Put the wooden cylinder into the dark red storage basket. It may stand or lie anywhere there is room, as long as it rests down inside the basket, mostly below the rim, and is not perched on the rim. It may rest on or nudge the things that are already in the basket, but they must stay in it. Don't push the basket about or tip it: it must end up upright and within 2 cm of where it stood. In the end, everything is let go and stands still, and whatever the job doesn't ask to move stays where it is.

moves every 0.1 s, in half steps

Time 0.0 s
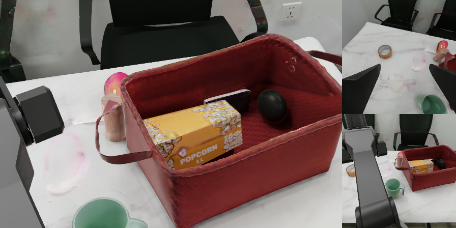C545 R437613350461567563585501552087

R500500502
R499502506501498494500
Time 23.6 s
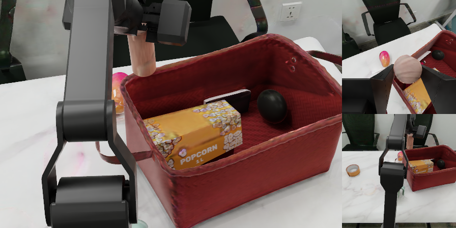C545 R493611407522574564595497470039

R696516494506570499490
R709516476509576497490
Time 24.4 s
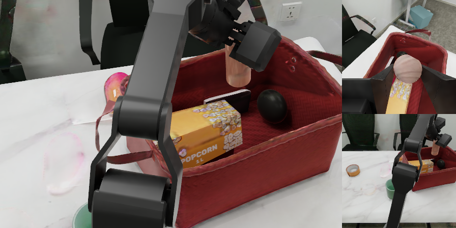C545 R527614403550570551573498432039

hold
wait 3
R511522508498502502490
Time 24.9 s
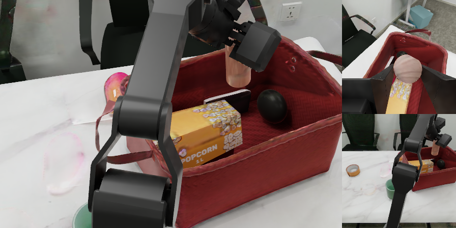C545 R528614403550570551573498431038

R540578527493508507490
R574644542487514514490
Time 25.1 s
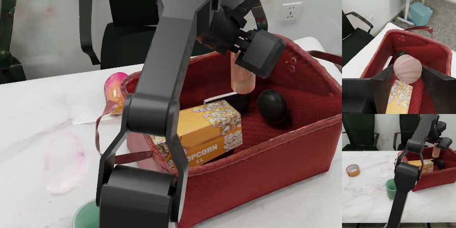C545 R533624406550573547571498429038

R593684539485518518490
R585680523487518516490
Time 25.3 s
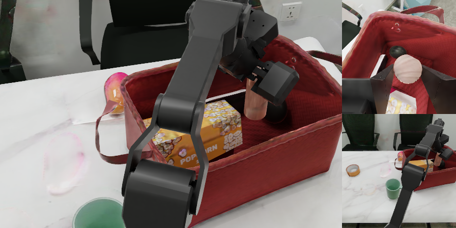C545 R542643409548579539566497425038

R557624508492514511490
R524552502497506506490
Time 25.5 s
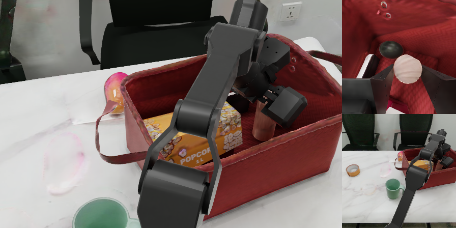C545 R547655409547581535563497422038

R504508503
R499494504
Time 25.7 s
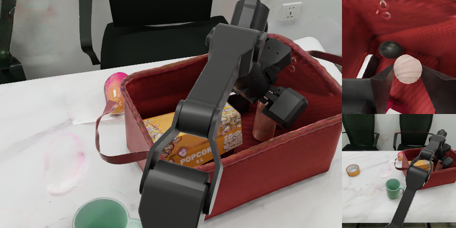C545 R547655410546581535562498422038

hold
hold
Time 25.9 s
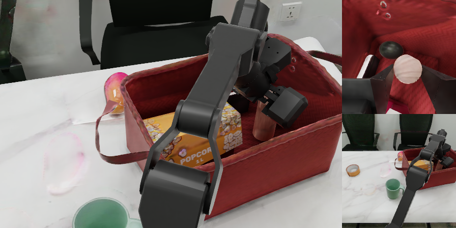C545 R547655410546581535562498422038

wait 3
R500512500
R500520500
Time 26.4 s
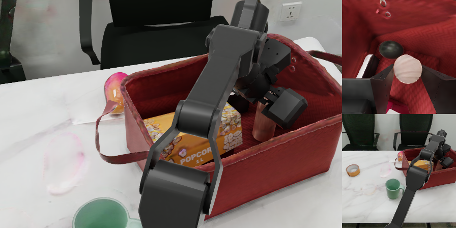C545 R547656410546581535562498422038

R500524500
R498522500
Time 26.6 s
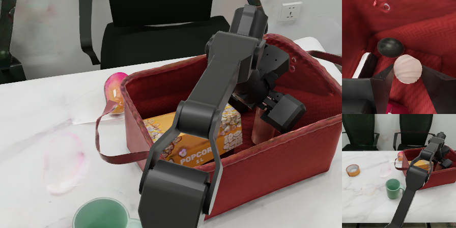C545 R547659410546582535563498422038

R500514500
R500512500
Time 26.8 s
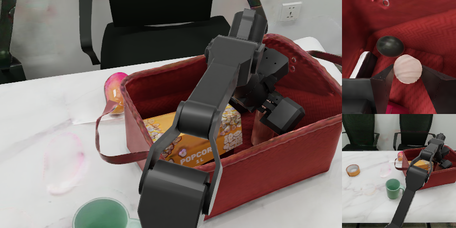C545 R547660410546581535563498422038

R502504500500500500522
R500502500500500500522
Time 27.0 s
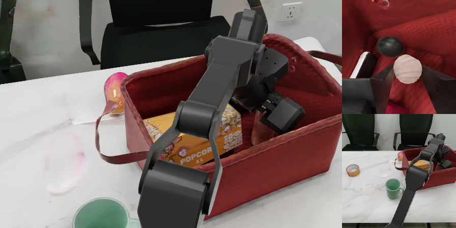C545 R547660410546581535562498422048

R500502500500500500521
hold
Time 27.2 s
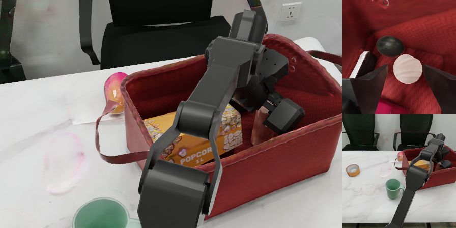C545 R547661410546581535562498422060

hold
hold
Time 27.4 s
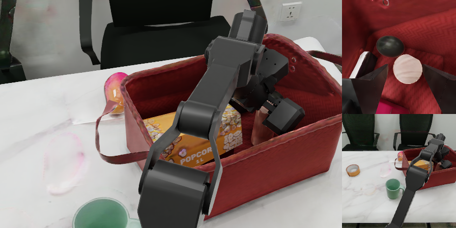C545 R547661410546581535562498422060

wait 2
R498476498
R497452495
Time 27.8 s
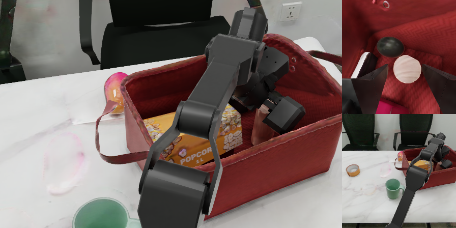C545 R547658409546581535562498422060

R491422480
R486410467
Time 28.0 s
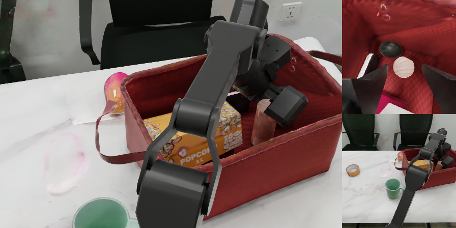C545 R546650407546581535563498422060

R478408449
R470412438
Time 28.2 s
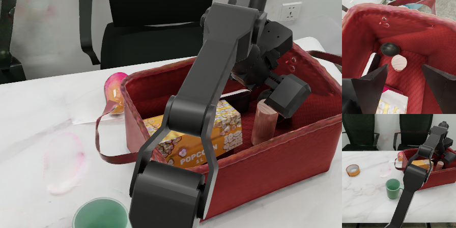C545 R544640402546581535563498422060

R468432438
R472446440
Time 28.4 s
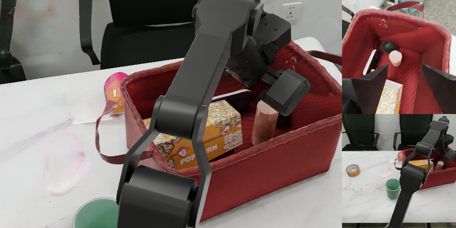C545 R541633396546581536563498422060

R486472465
R496492487
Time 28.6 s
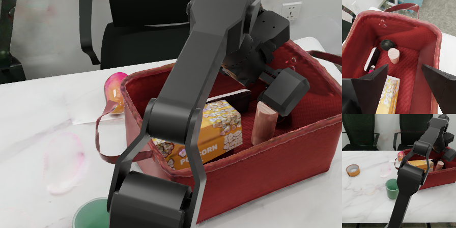C545 R539630393547581536563498422060

hold
hold
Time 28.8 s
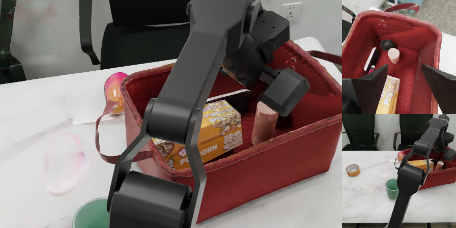C545 R539630393547581536563498422060

hold
hold
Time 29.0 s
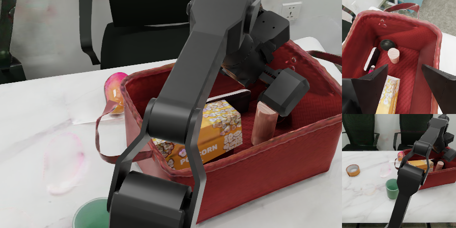C545 R539630393547581536563498422060

hold
hold
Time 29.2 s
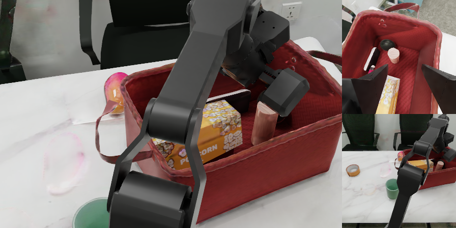C545 R539630393546581536563498422060

hold
hold
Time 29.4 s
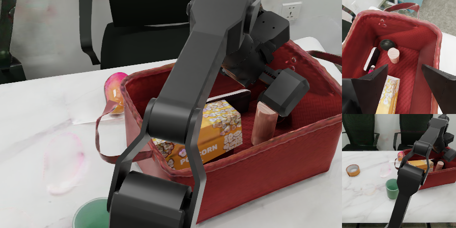C545 R539631393546581536563498422060

hold
hold
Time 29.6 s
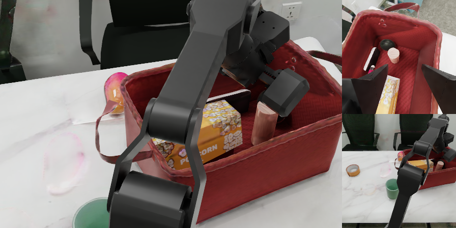C545 R539631393546581535563498422060

hold
hold
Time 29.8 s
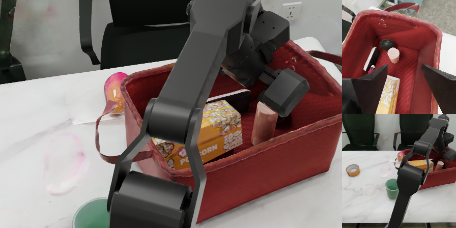C545 R539631393546581535563498422060

done
